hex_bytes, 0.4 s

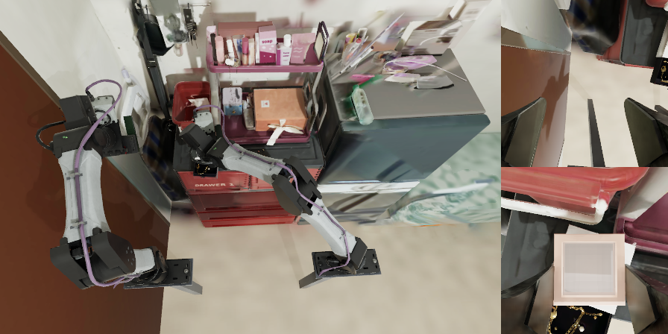R -156 854 545, -21 59 78, 97 3 24, 70. L -378 689 430, -9 78 62, 99 0 15, 86. Camera 923, 1 88 47, 100 -1 0

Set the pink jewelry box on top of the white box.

78D80684A7E37D77DF5C3800800800800800800014
